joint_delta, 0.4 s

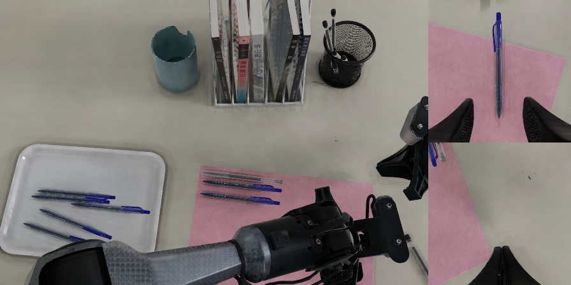R joints -21 115 -56 49 60 -110, 316 -269 36, 8 64 -76, 82 -47 -31, 0. L joints -72 121 -94 1 48 11, 165 -171 82, 11 -29 -95, -99 -14 -8, 42. Camera 3 -4 853, 40 2 -92, 1 -100 -2

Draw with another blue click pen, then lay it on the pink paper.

L520555375461640536501
